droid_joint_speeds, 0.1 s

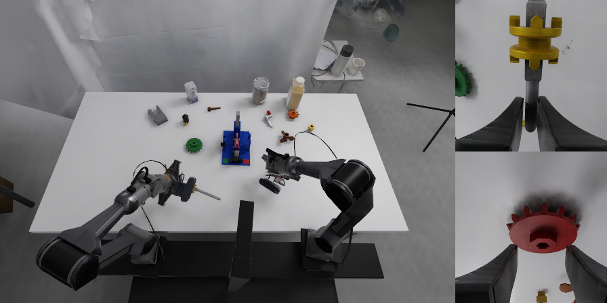R joints 56 100 -45 -44 44 -68, 282 -202 50, 38 -32 -87, 63 78 -1, 42. L joints -26 58 -26 0 32 88, 205 201 99, 43 -19 -88, -80 36 -47, 10. Camera -173 38 927, 52 -2 -85, -1 -100 2

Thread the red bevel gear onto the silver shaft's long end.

[-0.06, 0.12, 0.04, -0.15, -0.14, 0.14, 0.60, 0.00, 0.00, 0.00, 0.00, 0.00, 0.00, 1.00]
